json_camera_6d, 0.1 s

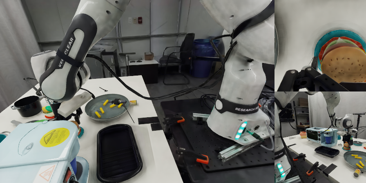R -301 176 608, 3 88 47, -41 44 -80, 88. Camera 461, -4 -88 -47
{"arm": {"position": [-0.301, 0.176, 0.608], "rotation": [0.911, 0.167, -0.376, -0.410, 0.444, -0.796], "gripper": 0.088}}

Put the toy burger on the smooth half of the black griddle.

{"arm": {"position": [-0.301, 0.176, 0.608], "rotation": [0.911, 0.167, -0.376, -0.410, 0.444, -0.796], "gripper": 0.048}}
